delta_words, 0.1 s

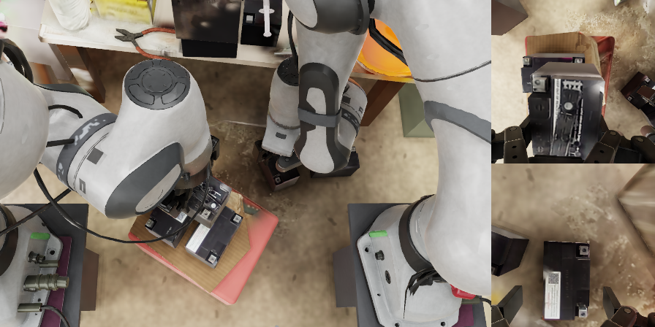R 165 1094 357, 6 99 -13, -91 0 -41, 88. L -31 809 197, 8 99 -8, 52 3 85, 68. Camera 1216, 7 95 29, 100 -7 0

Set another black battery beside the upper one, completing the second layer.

R up 1 near 1 tipaway 0 open 1 L right 18 up 12 away 2 tipaway 1 ccw 1 tipright 2 close 40
